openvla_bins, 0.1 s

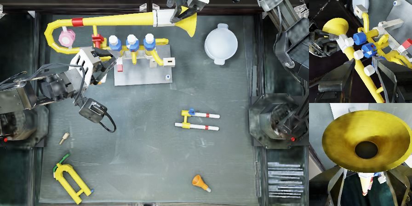R 47 -247 607, -40 45 80, 8 89 -45, 53. L -100 -109 556, 68 -40 61, -49 38 79, 29. Camera 857, 2 -8 -100

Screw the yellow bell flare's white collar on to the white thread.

127 129 126 141 128 129 218 128 128 128 128 128 128 118
